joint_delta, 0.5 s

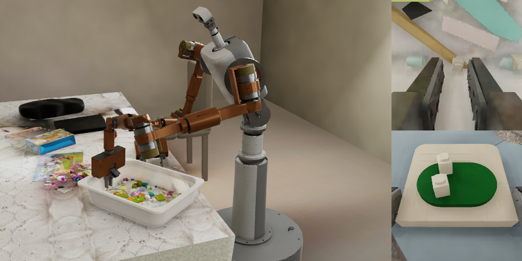R joints 135 -87 -100 -90 59 75 -63, 497 -5 21, -1 82 -57, 100 1 0, 63. L joints -18 65 8 -85 -78 66 146, 714 146 38, 7 -8 -99, 72 69 0, 13. Base. Camera 726 1807 871, -22 -91 -34, -97 23 0

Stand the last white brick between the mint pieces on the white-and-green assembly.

R500500500500500500500494 L504503502505502496501501 B500500500
